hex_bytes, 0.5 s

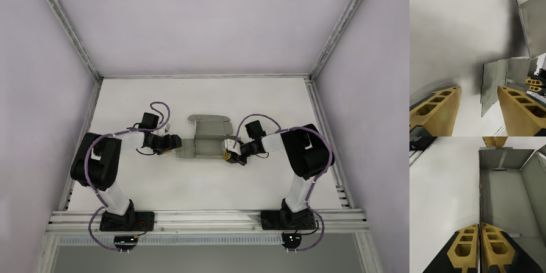R 88 937 421, -78 62 -3, -3 1 100, 1. L -137 922 465, 54 82 20, 83 -56 4, 59. Camera 955, 0 87 49, 100 0 0

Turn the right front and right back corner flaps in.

800800800800800800FFF85B8B788C85C85B8095B6
